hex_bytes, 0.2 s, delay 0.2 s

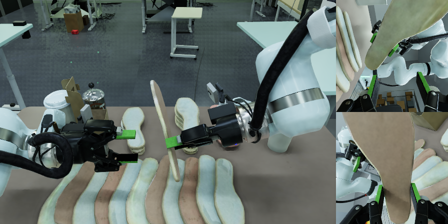R 11 403 452, -95 32 -1, 25 74 63, 51. L -77 377 414, 100 0 1, 0 -100 -3, 70. Camera 562, 0 56 83, 100 0 0

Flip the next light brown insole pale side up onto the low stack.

8037688EE95F847AF9DFC80080080080080080035E
